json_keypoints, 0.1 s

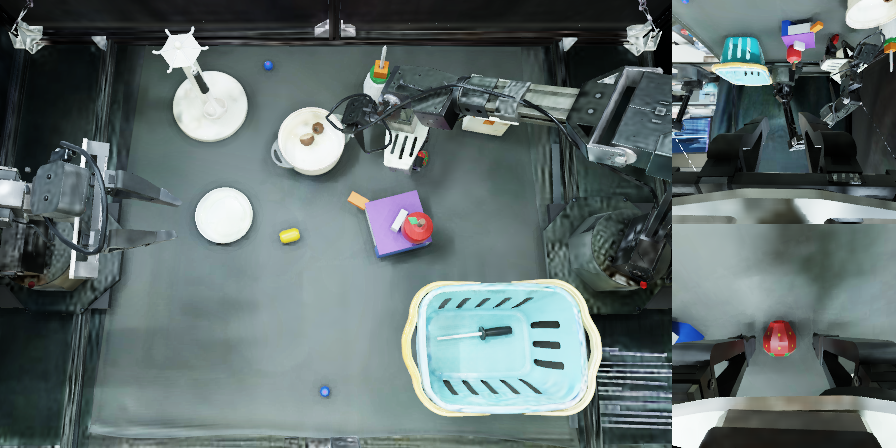R 186 -156 24, -8 -27 -96, 95 -30 0, 47. L 5 199 290, 0 -89 -45, 100 0 0, 31. Camera -120 0 850, 21 0 -98, 0 -100 0
{"right": {"points": [195.8, -123.6, 138.8, 153.8, -145.5, 23.5, 217.7, -165.7, 23.6]}, "left": {"points": [5.9, 306.4, 344.7, 30.7, 199.3, 290.3, -20.0, 199.5, 290.4]}}

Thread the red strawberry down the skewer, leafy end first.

{"right": {"points": [192.6, -123.3, 131.2, 149.4, -147.4, 16.7, 214.4, -167.5, 16.6]}, "left": {"points": [5.7, 306.4, 344.6, 30.7, 199.4, 290.2, -20.0, 199.5, 290.3]}}
